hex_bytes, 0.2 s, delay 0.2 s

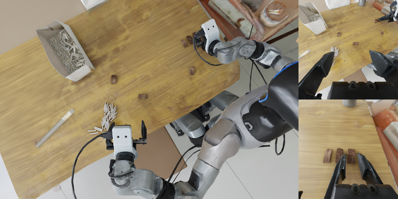R 191 729 374, -39 61 69, 86 -1 50, 25. L -71 597 14, -1 60 80, 100 -2 3, 82. Camera 742, -1 99 15, 100 1 0

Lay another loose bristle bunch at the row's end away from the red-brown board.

8AD88677E82C8547E3B4F7D88AC8F66DF8D38B9382
